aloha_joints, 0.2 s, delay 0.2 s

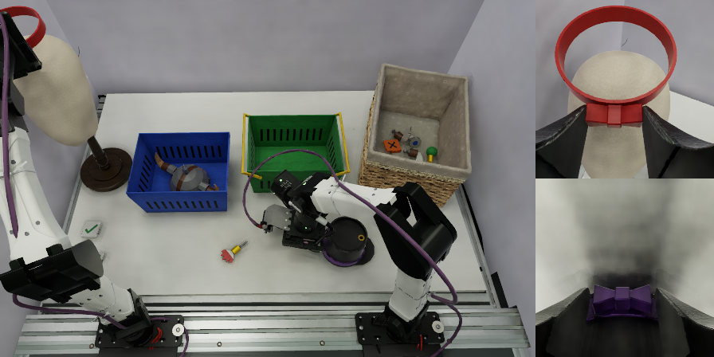R joints 43 104 64 -50 0 -37, 222 -126 19, 0 0 -100, 99 -16 0, 57. L joints 24 92 124 -41 3 -3, 409 473 490, 92 36 -15, 37 -93 5, 46. Camera -162 3 941, 53 0 -85, -1 -100 0
[0.410, 1.605, 2.165, -0.717, 0.050, -0.056, 0.47, 0.745, 1.810, 1.119, -0.878, 0.006, -0.654, 0.59]

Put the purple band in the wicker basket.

[0.410, 1.605, 2.165, -0.717, 0.050, -0.056, 0.00, 0.745, 1.810, 1.119, -0.878, 0.007, -0.654, 0.00]
